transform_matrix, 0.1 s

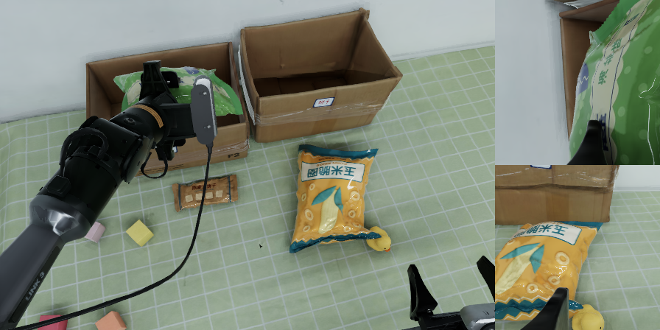R 173 -310 190, 94 -6 -35, -5 -100 3, 100. L 495 62 252, 71 -25 -66, -67 5 -74, 61. Camera 135 4 755, 41 -7 -91, -16 -99 0
right matrix: 0.348 -0.054 0.936 0.173 0.010 -0.998 -0.061 -0.310 0.937 0.030 -0.347 0.190; gripper: 0.100
left matrix: -0.218 -0.670 0.710 0.495 -0.967 0.051 -0.249 0.062 0.130 -0.741 -0.659 0.252; gripper: 0.061

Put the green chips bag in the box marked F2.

left matrix: -0.079 -0.792 0.606 0.539 -0.978 -0.056 -0.200 0.082 0.192 -0.608 -0.770 0.221; gripper: 0.058
